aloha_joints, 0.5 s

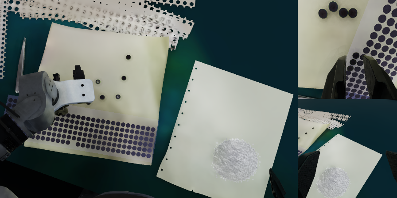R joints 22 -20 -68 -36 32 43 74, 166 -275 175, 88 40 -26, 40 -92 -6, 82. L joints -54 61 -54 -6 0 55 -70, 269 183 23, 1 -10 -99, -97 -26 1, 20. Camera 103 -18 960, 21 2 -98, 8 -100 0
[-0.942, 1.064, -0.940, -0.107, 0.002, 0.966, -1.227, 0.24, 0.389, -0.353, -1.183, -0.621, 0.552, 0.752, 1.289, 1.00]

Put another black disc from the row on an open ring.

[-0.927, 1.088, -0.933, -0.109, -0.017, 0.944, -1.216, 0.25, 0.389, -0.353, -1.183, -0.621, 0.552, 0.752, 1.289, 1.00]
